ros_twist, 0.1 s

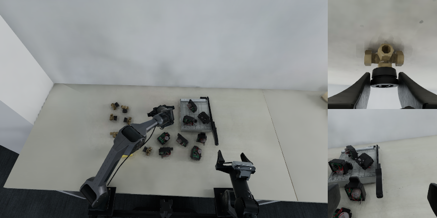R 179 -293 150, 96 0 -28, -4 -99 -13, 99. L 501 58 6, 63 28 -73, -38 92 3, 30. Camera -94 -2 937, 54 2 -84, 4 -100 0

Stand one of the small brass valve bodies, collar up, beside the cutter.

right_twist: {linear: {x: 0.000, y: 0.000, z: 0.000}, angular: {x: 0.00, y: 0.00, z: 0.00}}
right_gripper: {position: 0.099}
left_twist: {linear: {x: 0.000, y: 0.000, z: 0.000}, angular: {x: 0.00, y: 0.00, z: 0.00}}
left_gripper: {position: 0.016}
